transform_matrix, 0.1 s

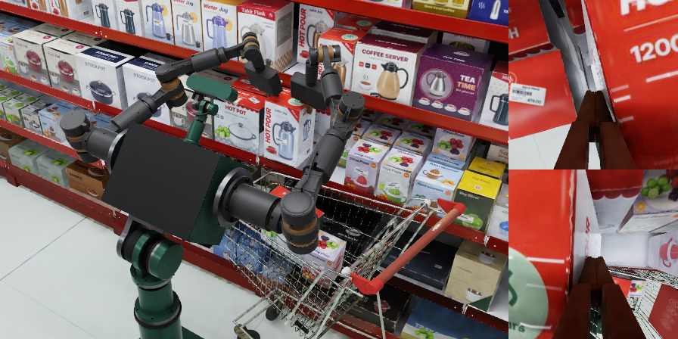R 776 -78 267, 35 17 -92, 5 -99 -16, 0. L 773 86 269, 36 -9 -93, -25 -97 0, 0. Base. Head 0 39. Camera -827 -906 1237, 69 46 -56, 55 -83 0
right matrix: 0.936 0.053 0.349 0.776 -0.008 -0.985 0.171 -0.078 0.353 -0.163 -0.921 0.267; gripper: 0.000
left matrix: 0.899 -0.247 0.361 0.773 -0.231 -0.969 -0.089 0.086 0.372 -0.004 -0.928 0.269; gripper: 0.000
base: 0.000 0.000 0.000
head: 0.000 0.676

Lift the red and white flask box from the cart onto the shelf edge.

right matrix: 0.936 0.053 0.349 0.786 -0.008 -0.985 0.171 -0.078 0.353 -0.163 -0.921 0.266
left matrix: 0.900 -0.248 0.359 0.783 -0.232 -0.969 -0.089 0.086 0.370 -0.004 -0.929 0.267
